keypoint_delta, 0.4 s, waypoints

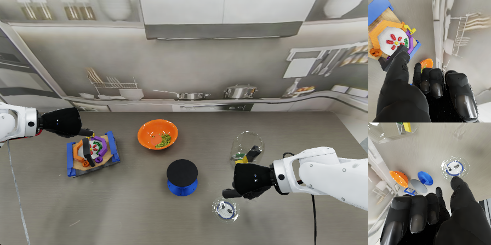R 160 573 280, 0 100 0, 94 0 -34, 33, tips -23 -130 177, -24 -180 178, -13 -137 112, 1 -131 102, 13 -132 90. L -367 508 467, -12 94 32, 92 -2 40, 32, tips -1 131 183, -4 177 182, 2 139 117, 13 138 106, 27 128 86. Camera 696, 0 70 71, 100 1 0

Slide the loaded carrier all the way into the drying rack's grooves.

done
